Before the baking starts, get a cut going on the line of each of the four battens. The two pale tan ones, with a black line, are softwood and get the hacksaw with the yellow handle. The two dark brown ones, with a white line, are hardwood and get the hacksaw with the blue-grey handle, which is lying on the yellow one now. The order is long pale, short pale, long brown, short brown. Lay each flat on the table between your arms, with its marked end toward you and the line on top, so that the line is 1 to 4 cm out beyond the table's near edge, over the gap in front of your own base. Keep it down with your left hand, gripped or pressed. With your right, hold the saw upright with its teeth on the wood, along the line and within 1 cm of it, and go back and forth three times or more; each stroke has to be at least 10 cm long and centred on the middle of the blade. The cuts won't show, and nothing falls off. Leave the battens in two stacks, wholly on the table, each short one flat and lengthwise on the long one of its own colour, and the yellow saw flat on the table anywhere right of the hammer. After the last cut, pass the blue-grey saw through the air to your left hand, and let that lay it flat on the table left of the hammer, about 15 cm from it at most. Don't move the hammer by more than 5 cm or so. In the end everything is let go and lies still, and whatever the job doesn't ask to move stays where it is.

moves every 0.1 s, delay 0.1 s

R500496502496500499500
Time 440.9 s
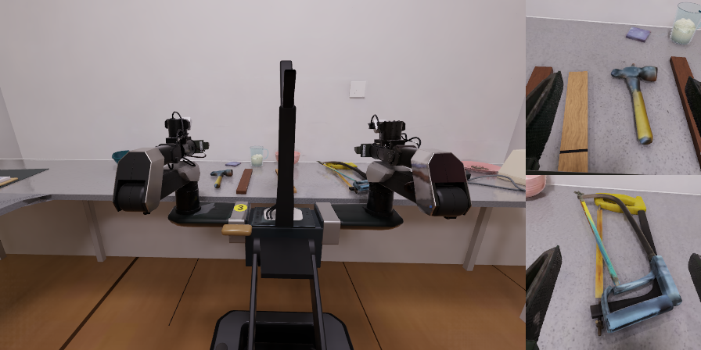C518 R602544477507512599600496494089 L436542483504509600600495497089

R499491504493499499500
R499485508488499498500
R499482512484498497500
R499481518480498496500
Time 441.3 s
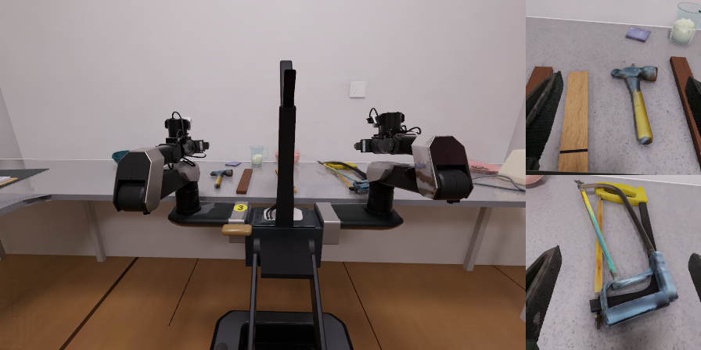C518 R602541479506523597600493495089 L436542483504509600600495497089

R498483522478497496500
R501486528477499497500
R501489531478498497500
R501496533477498497500
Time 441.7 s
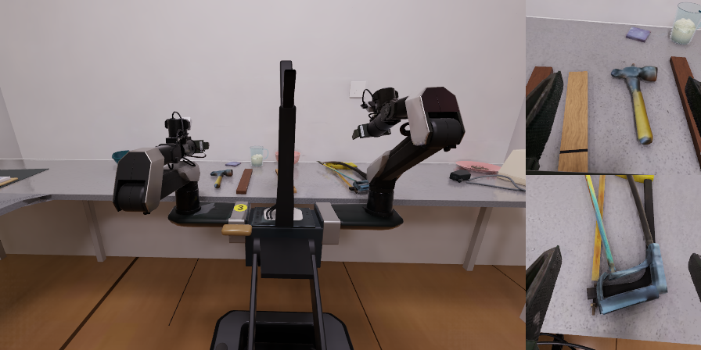C518 R601534486505548588599487501089 L436542483504509600600495497089

R501501534477497497500
R508509533478499497500
R513516532478501497500
R519523528479503497500
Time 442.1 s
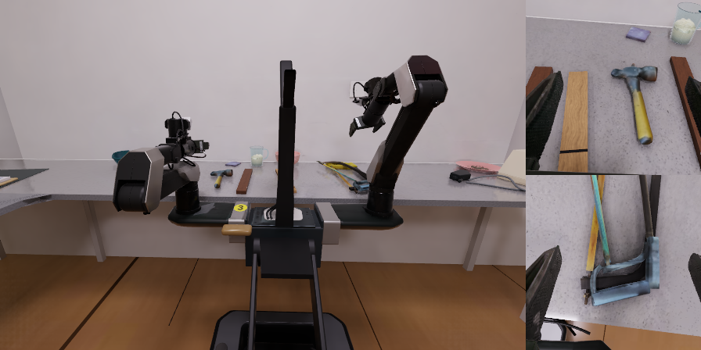C518 R604535499506572569598484509089 L436542483504509600600495497089

R520526526479502498500
R522528522480503500500
R523528521481503501500
R524530517482503501500
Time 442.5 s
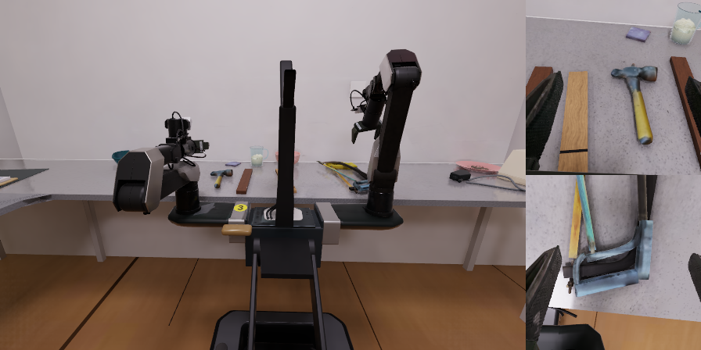C518 R611544507508587548598484511089 L436542483504509600600495497089

R524531516483503502500
R523531512484502503500
R521528510486502503500
R516521507490502502500
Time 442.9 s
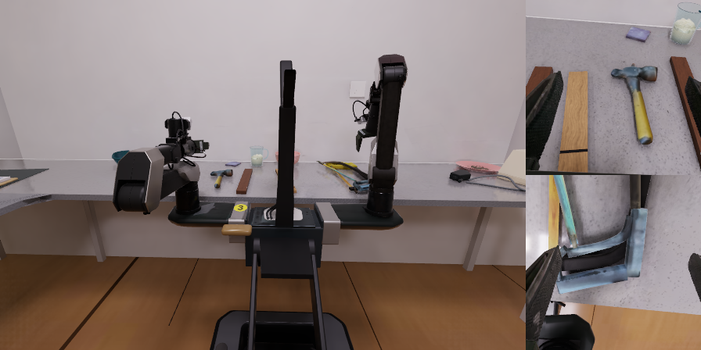C518 R618553511507595531599489512089 L436542483504509600600495497089

R513518505492501502500
R511515504493501502500
R510513504494501502500
R509511503496501502500
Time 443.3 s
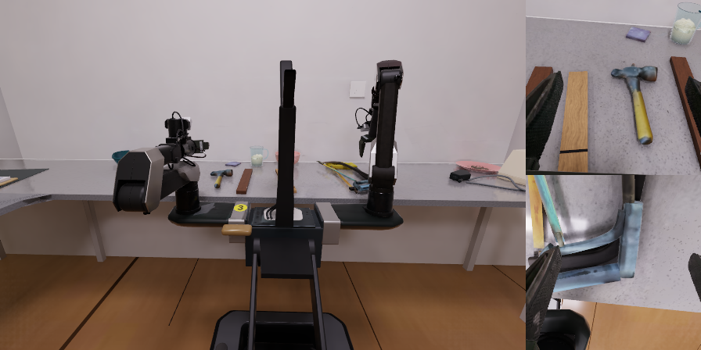C518 R622560512505598520599493512089 L436542483504509600600495497089

R507509502497501501500
R506507502497501501500
R506506502
R506506502498500501500
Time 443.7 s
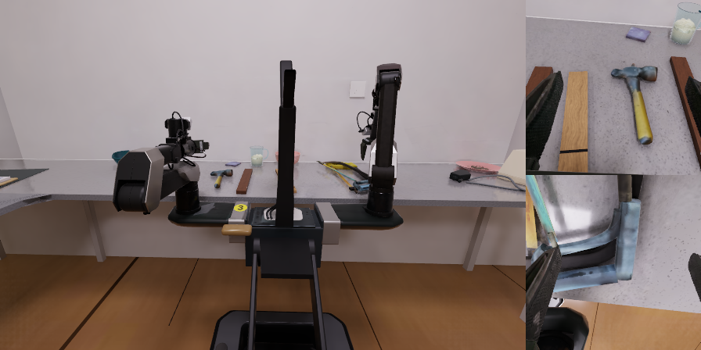C518 R625564512503599515599496511089 L436542483504509600600495497089

R506506502497500501500
R505504503
R503502502
R501500501
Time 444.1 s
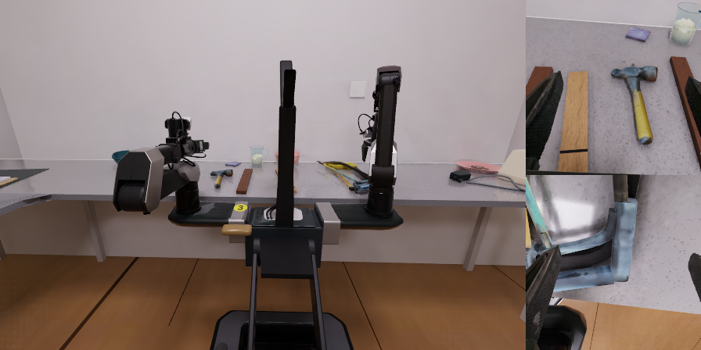C518 R626565513501599512599497511089 L436542483504509600600495497089

R501499501
R501499502
R501499502
hold
R501508502501500500460
R502516503501500501460
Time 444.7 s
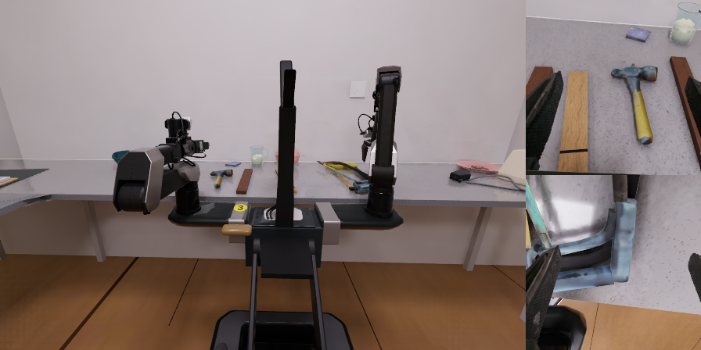C518 R626566513502599513599497511082 L436542483504509600600495497089

R502529503500500502472
R502534503500501502492
R500526500
R499521499
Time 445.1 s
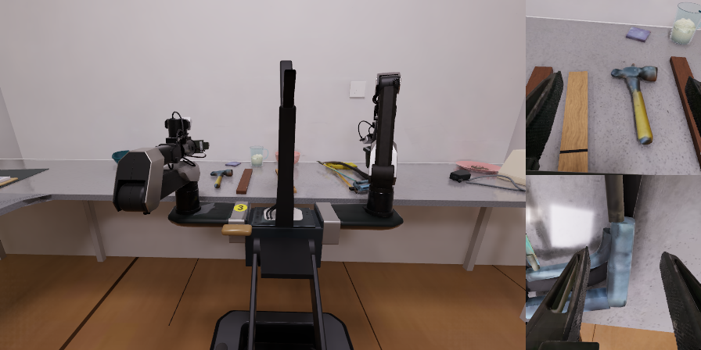C518 R627575515500599514599498511048 L436542483504509600600495497089

R500519502500500501500
R500520502
R499518500
R499512499
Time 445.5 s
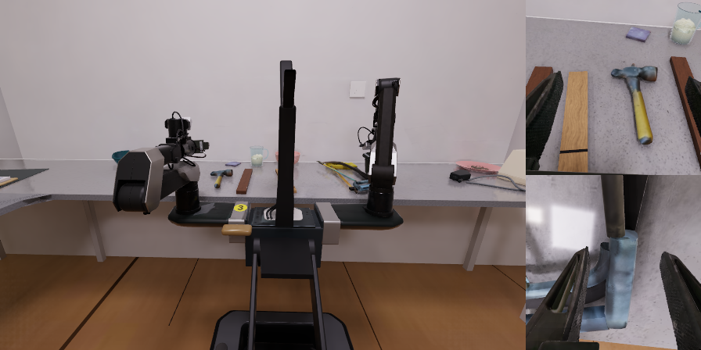C518 R627582515500599514599499511048 L436542483504509600600495497089

R499509500
R499509500
R499510500
R499510500500500501500
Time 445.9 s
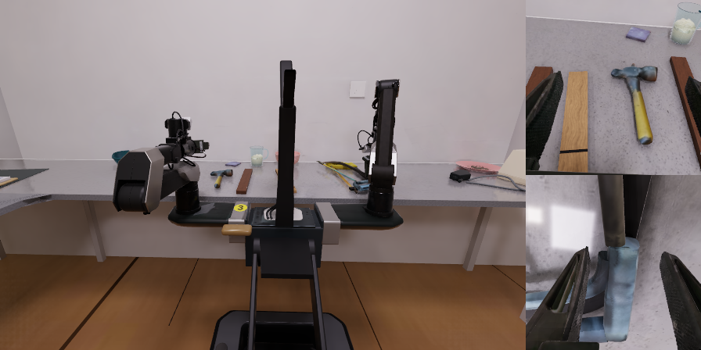C518 R628585515500599514599499511048 L436542483504509600600495497089

R499509500
R499507500
R499504500499500501460
R499502500500500501460
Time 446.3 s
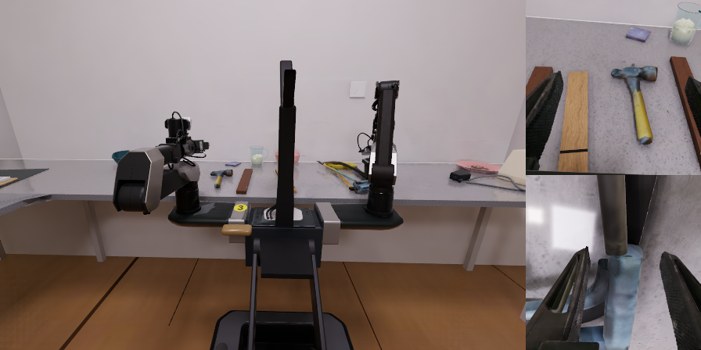C518 R627588515499599514599500511041 L436542483504509600600495497089

R500501500500501500466
R501501501500501499471
R501500501500500499471
R501501501500500499471
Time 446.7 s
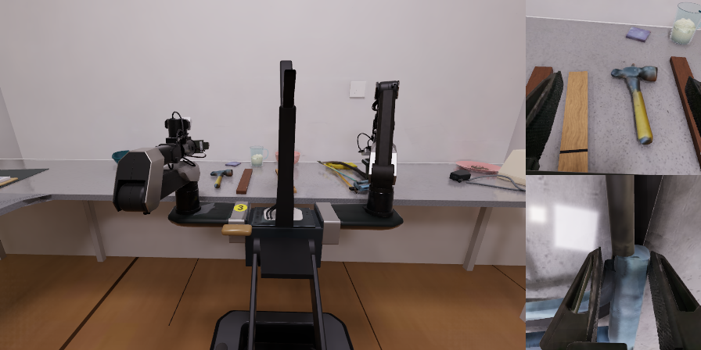C518 R627588515498599514599501511030 L436542483504509600600495497089

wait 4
R501496501
R501492501
R499484499
R495476499
R487473498
R481474499503500501490
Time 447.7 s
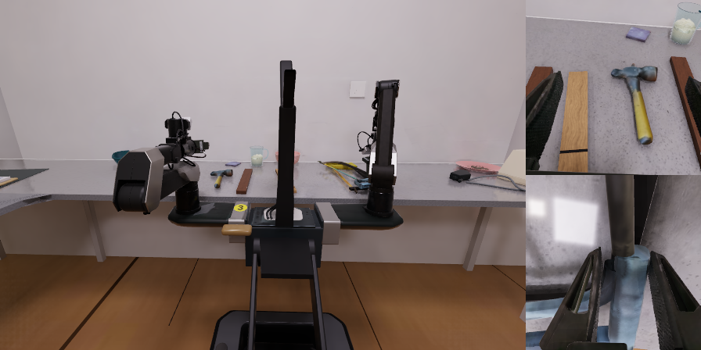C518 R626583513499599510600500510030 L436542483504509600600495497089

R471482494503499501490
R464488489
R460492487501498502490
R460492488502498502490
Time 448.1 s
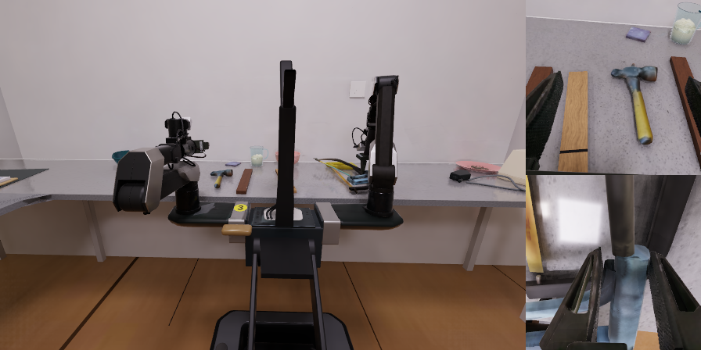C518 R617580509499599510600500508030 L436542483504509600600495497089

R462493490502498501490
R461493489502497502490
R460494489502497502490
R460494489502498502490
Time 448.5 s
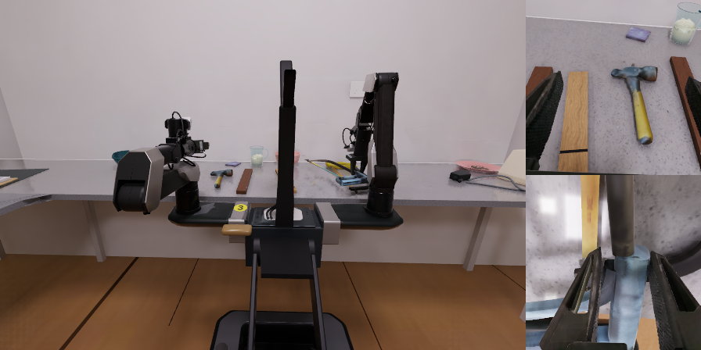C518 R602580503499600509600501506030 L436542483504509600600495497089

R460494488502497502490
R460494488502497502490
R460495488502497502490
R459495488501496503490
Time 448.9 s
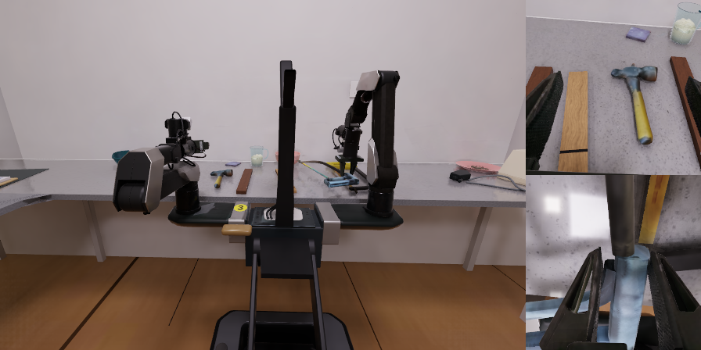C518 R589580498499600509600500505030 L436542483504509600600495497089

R459495490501496503490
R459495491501497502490
R459496497501497502490
R458496501500496503490
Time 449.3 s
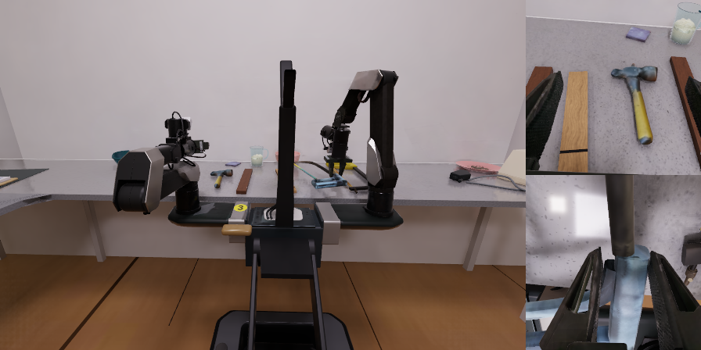C518 R577579495499600509600501505030 L436542483504509600600495497089

R458497505500497503490
R458497507500498502490
R457497508
R457497508499498502490
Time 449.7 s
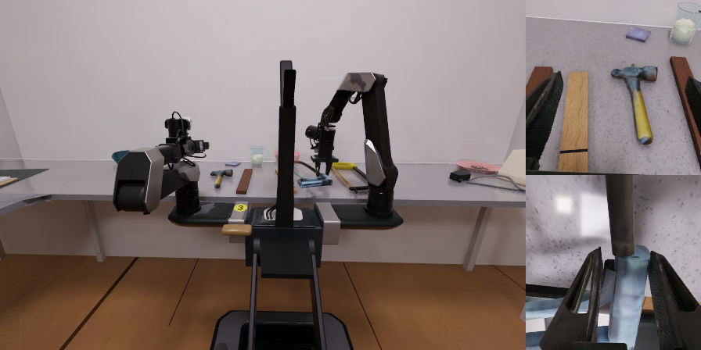C518 R563579497498600509600501505030 L436542483504509600600495497089

R457498508499498503490
R458498508500498503490
R458497507500498503490
R458497507
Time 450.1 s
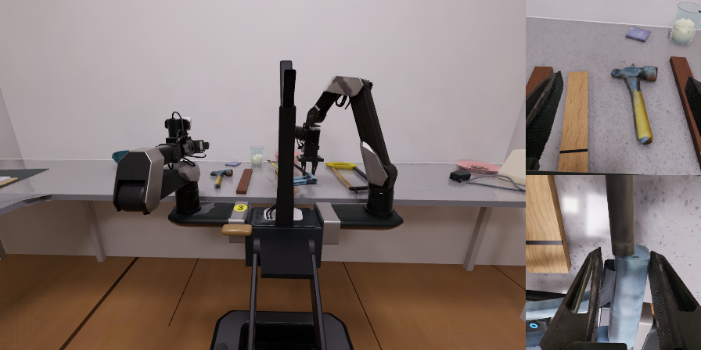C518 R549580500497600508600502505030 L436542483504509600600495497089

R457496508499499502490
R457496508
R457498507
R458500507500499503490
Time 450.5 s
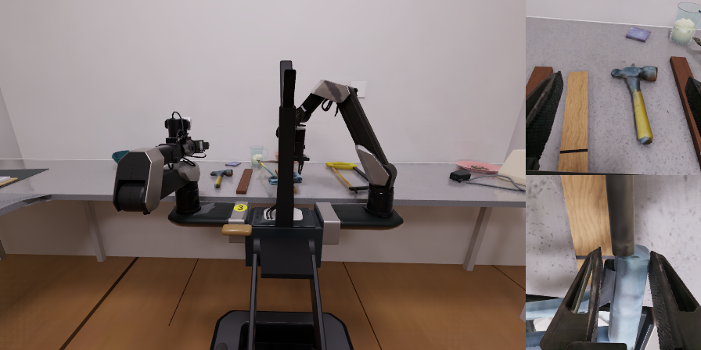C518 R532580503497600507600503504030 L436542483504509600600495497089

R460504506500499503490
R461508506500499503490
R465511505
R470512504
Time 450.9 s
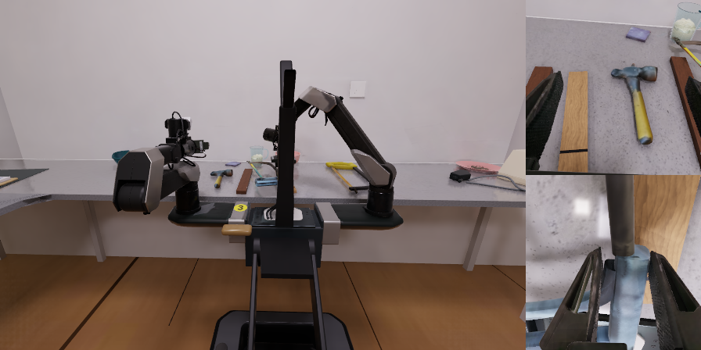C518 R521583506496600507600504504030 L436542483504509600600495497089

R477509502
R482506502499499502490
R485504502
R487503501
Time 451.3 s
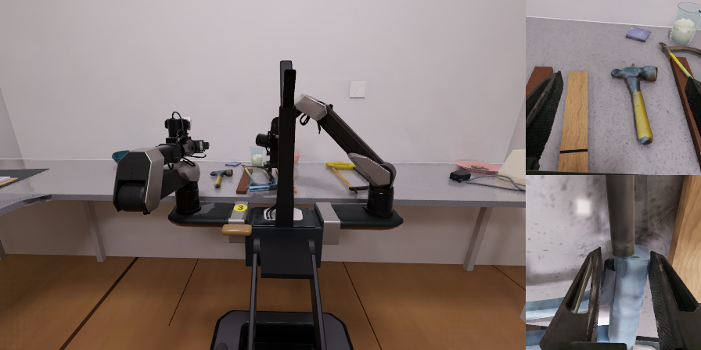C518 R514589507496600506600504504030 L436542483504509600600495497089

R489502499
R491502499
R494504498
R496505498
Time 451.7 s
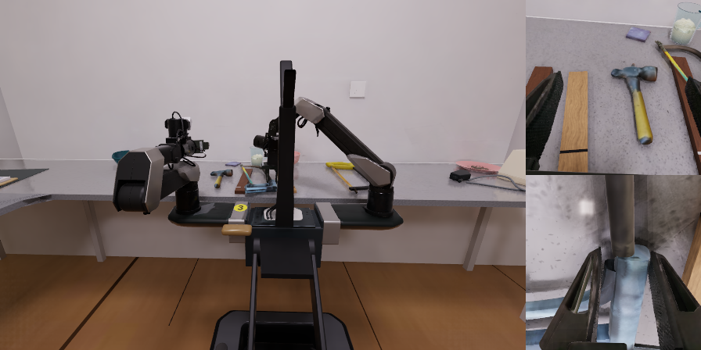C518 R511591508494600506600505504030 L436542483504509600600495497089

R496505497
R497505497
R498505497
R499504497499499500519
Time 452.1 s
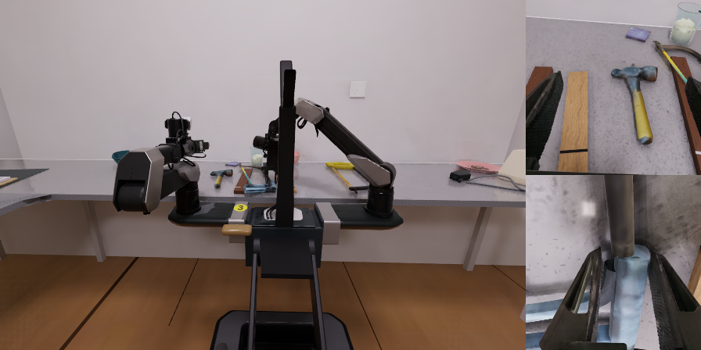C518 R510592509493600507600506504030 L436542483504509600600495497089

R499503497499499500519
R499502496499499500516
R500501496
R500500497
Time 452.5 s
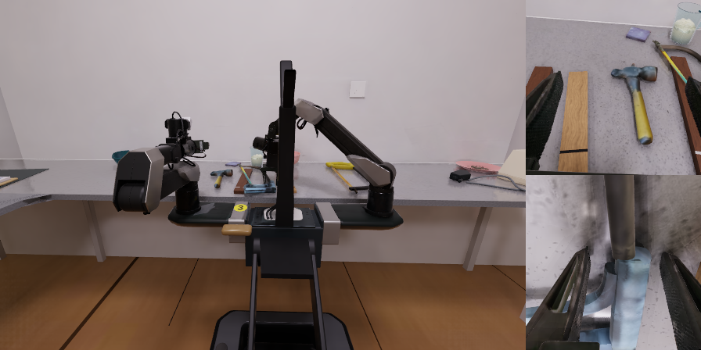C518 R510593509493600507600506504048 L436542483504509600600495497089

R500499497
R500499498
hold
hold
hold
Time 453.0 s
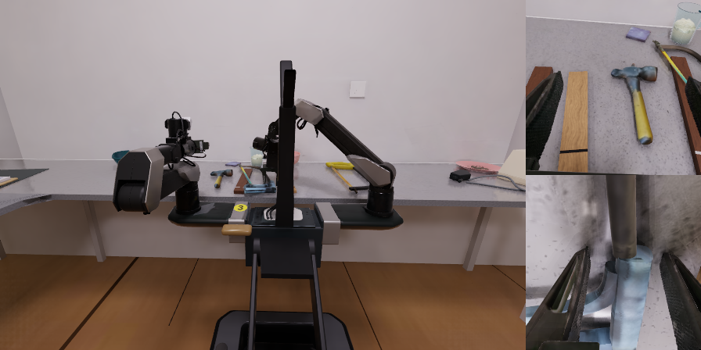C518 R510593508493600507600507504048 L436542483504509600600495497089

hold
R500496500 L500498501498500499500
R500492500 L500496502496500498500
R501482501 L500492505491499497500
R501474502 L500489508487499496500
R508470505501501501532 L499486513484498494500
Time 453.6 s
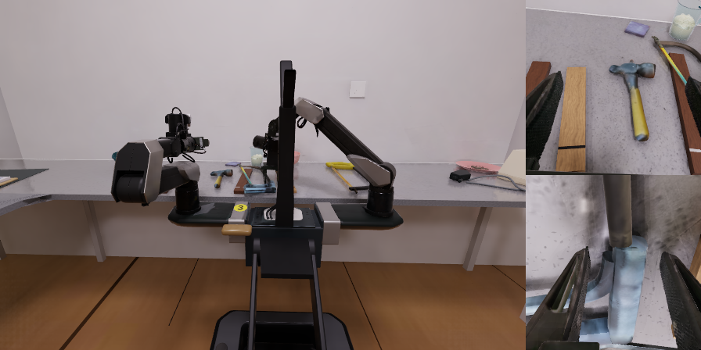C518 R511588508494600506600505504048 L436539484503519598600491498089

R514471508501501501532 L500485516482498493500
R523475512501501500519 L502486519481498494500
R530480515 L501487521481497495500
R535486516 L500490524481495494500
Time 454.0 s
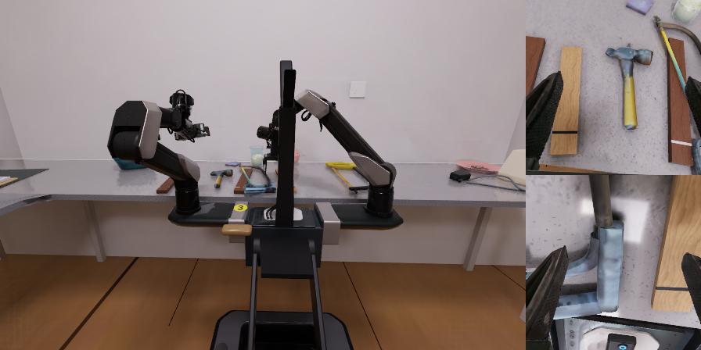C518 R516580510494600507600506505079 L436534490503539592599483504089

R536490516 L501492526481495494500
R537493517502502500500 L504495528482497495500
R537496517502502500500 L506497529483498495500
R537497517 L513498528483501495500
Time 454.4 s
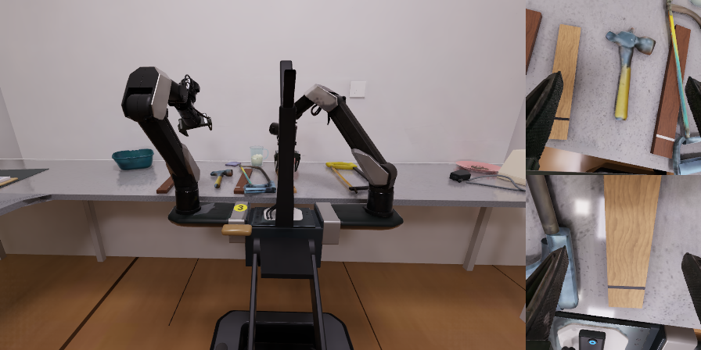C518 R531578516495600507600505505079 L437531501502562579596477516089

R538497518501503500500 L519499527484503495500
R538497517501503500500 L524500526486505496500
R538498517502503500500 L526502524486505497500
R537498517 L529504521486505497500
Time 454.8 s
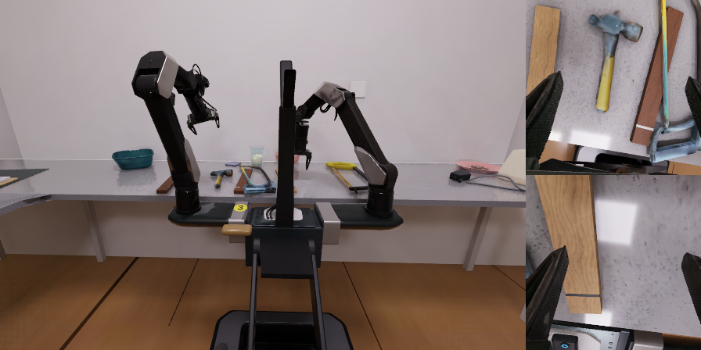C518 R543577521495600507600504505079 L444531509509574566595474516089

R538498517 L530505521487505498500
R538498517501502499500 L530507519488504499500
R538499517501503499500 L531509517488504500500
R537499516 L532511514488504501500
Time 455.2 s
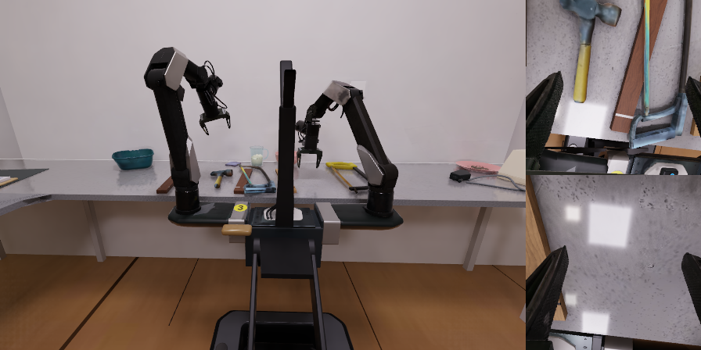C518 R556577526496600508600504504079 L455533516515584552595474516089

R538499516501502499500 L532512513488504501500
R539498516 L533513511489504501500
R538497516502503500500 L533514510490504501500
R538496516502503500500 L533515507490504502500
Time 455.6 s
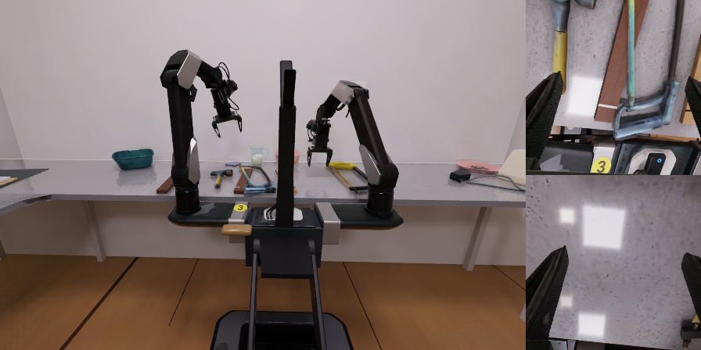C518 R571577532497600509600503504079 L468538521516592536596477515089

R538495517502503499500 L532516505490504503500
R539496517 L532517502490504503500
R539496516 L532518501491503504500
R539498515 L532519499491503504500
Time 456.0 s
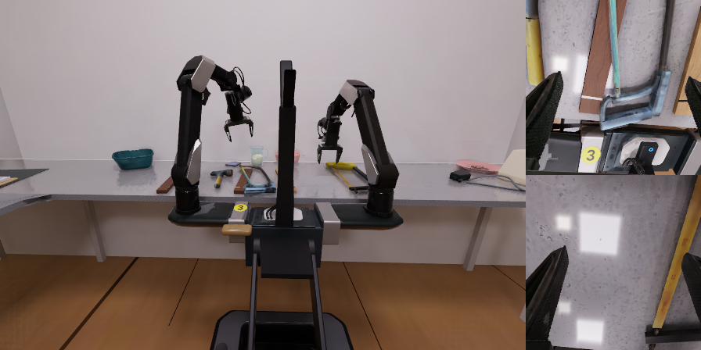C518 R584574538497599512600503503079 L480544523514596523597483514089

R539498515 L532520498492503504500
R539499515500503499500 L530520496492503505500
R539499515501503499500 L530520494492503505500
R538499515 L529521492493503505500
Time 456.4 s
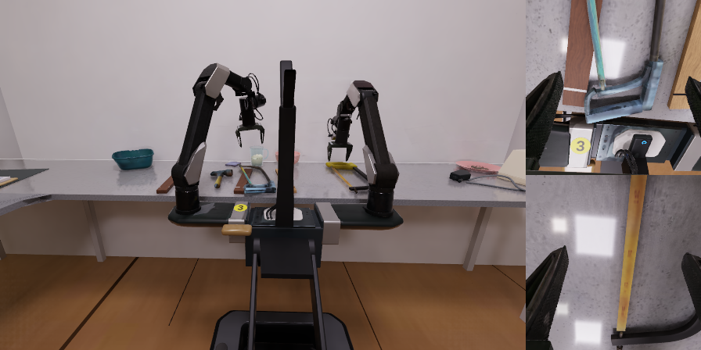C518 R596573543497599512600502502079 L490550521509599514599489513089

R539498514 L528522491494503505500
R539499515500502499500 L527522489494503506500
R539500514 L526522488494503506500
R536500513 L524522487494503506500
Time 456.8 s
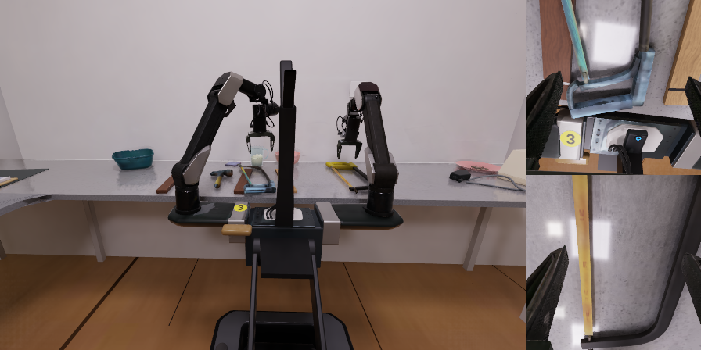C518 R611571550498599514600501502079 L502559517502600504599498510089

R532501511500503499500 L520519488495503505500
R527502510 L516516490497503504500
R521502507 L512512492498502503500
R517502506 L509510493498501503500
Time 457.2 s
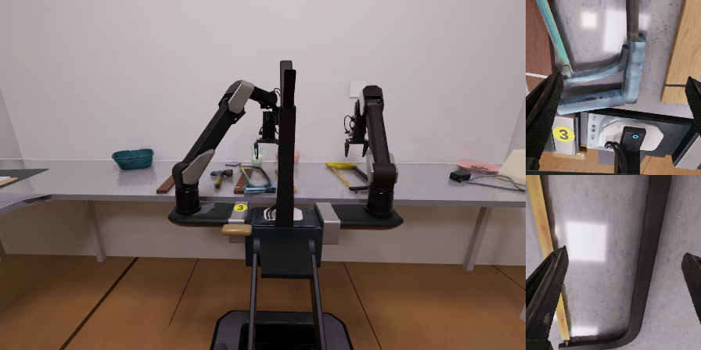C518 R621571554499599514600501500079 L508565513497600499600503507089

R515502504 L507508494498501503500
R512502504 L506507495
R511502503 L506506496
R508502502 L504505497499500501500
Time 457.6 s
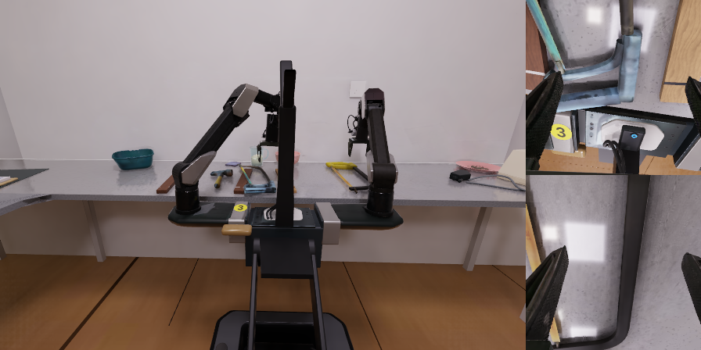C518 R624570555499599514600501500079 L510567512494600497600506506089

R509502502 L504505497
R509501502 L504506497499500502500
R509501503 L504505496
R506502501 L503504498
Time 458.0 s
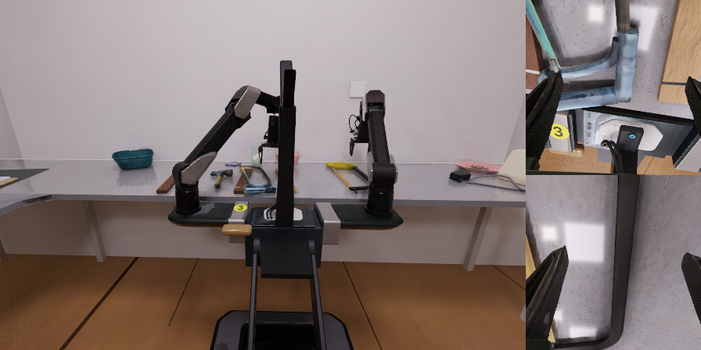C518 R627570556499599514600501500079 L511569511493600496600507506089

R504503500 L501502499
R503502499
R502501500
R502501500
R502502499
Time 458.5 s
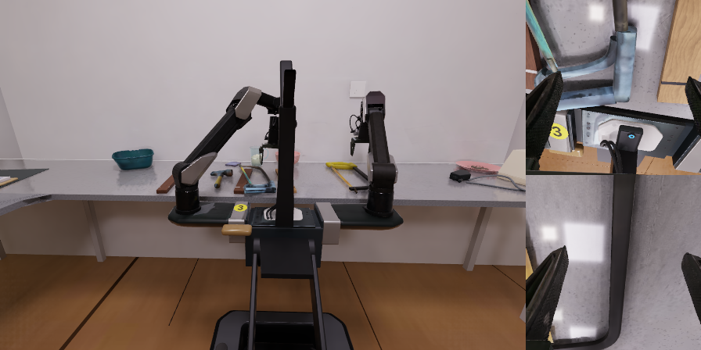C518 R628570556499599514600501500079 L512569510493600496600508506089

R502501499
hold
hold
hold
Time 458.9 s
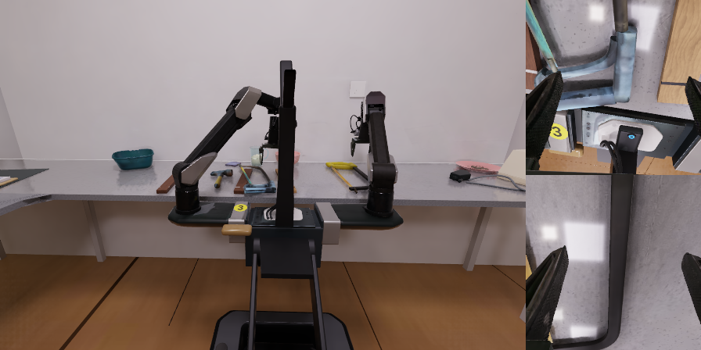C518 R628570556499599514600501499079 L512569510493600496600508506089

hold
R500508503501500500466 L500505499500501500460
R499515506501500500466 L499510499500501500460
R498526508500499500478 L498519497501500501473
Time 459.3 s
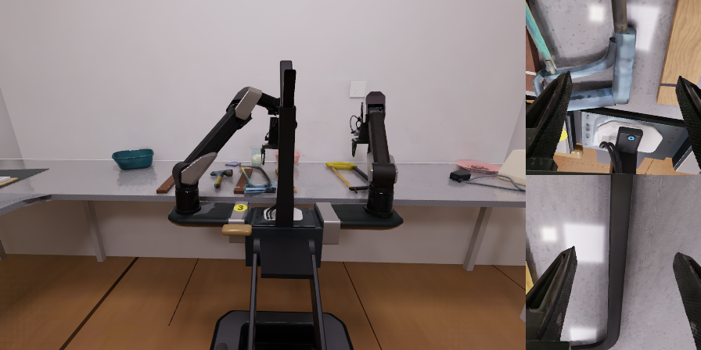C518 R628572557499599515600501500058 L512571510492600496600508506065

R497532511500499500495 L497526496502500500492
R496537509 L497529494
R496535506 L496526495
R497527503 L496519497501500501500
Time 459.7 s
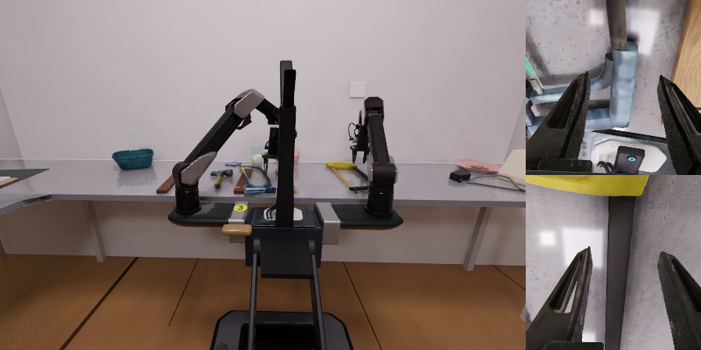C518 R628583561499599516600501500045 L512582509492600497600508505048

R498518502 L497515498
R498513501 L499514498
R498510501 L499513499
R498508500 L499511500
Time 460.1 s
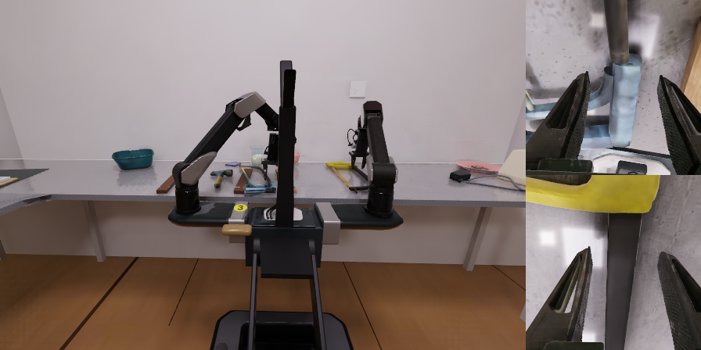C518 R628590561499599515600501500045 L511587508492600499600508506048

R498507500 L498510500
R498505501 L499507500
R498503501 L499507500
R498502501 L499507500
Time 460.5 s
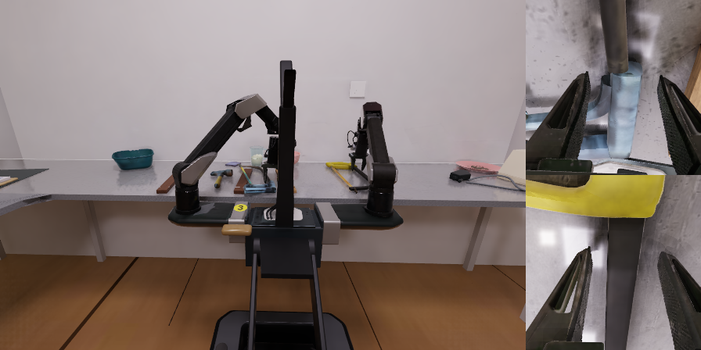C518 R628592561499599514600501500045 L511591508492600499600508506048

L499508500
L499506500
R499500501500500500460 L499503500501500500460
R499500500500500500460 L499501501501500500460
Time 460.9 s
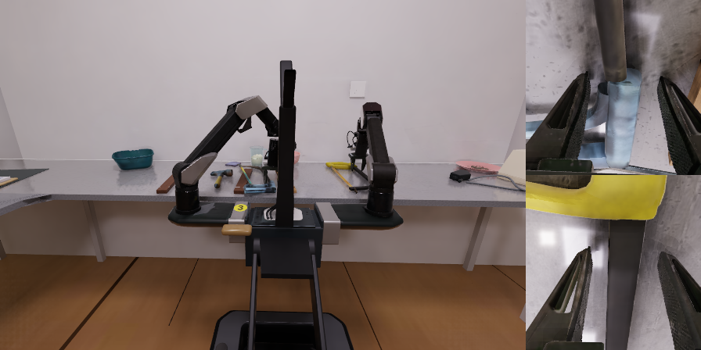C518 R628592561499599515600501500031 L511593508491600499599509505033

R500500500500500500470 L500500500500500499467
R500500500500500500479 L501499501500500499470
R500500500500500500479 L501499501500500499470
R500500500500500500479 L501500500500500499470
